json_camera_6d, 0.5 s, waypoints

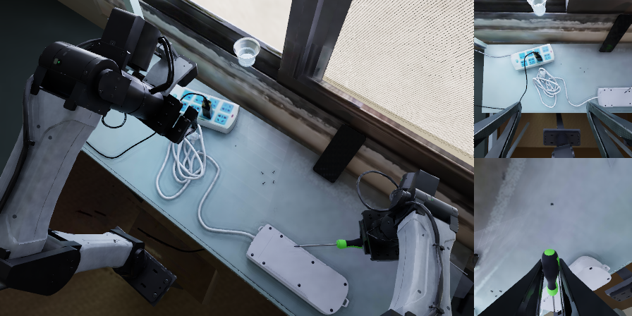R 301 196 708, -1 44 90, 1 90 -44, 24. L -126 -87 596, 27 6 96, 80 54 -26, 98. Camera 798, 0 -43 -90
{"right": {"position": [0.301, 0.196, 0.708], "rotation": [1.000, -0.008, 0.014, 0.013, 0.896, -0.444], "gripper": 0.024}, "left": {"position": [-0.126, -0.087, 0.596], "rotation": [0.538, -0.837, -0.096, 0.800, 0.544, -0.255], "gripper": 0.098}}

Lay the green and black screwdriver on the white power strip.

{"right": {"position": [0.246, 0.241, 0.676], "rotation": [0.969, 0.221, -0.106, -0.246, 0.875, -0.417], "gripper": 0.019}, "left": {"position": [-0.126, -0.087, 0.596], "rotation": [0.538, -0.837, -0.096, 0.800, 0.544, -0.255], "gripper": 0.098}}
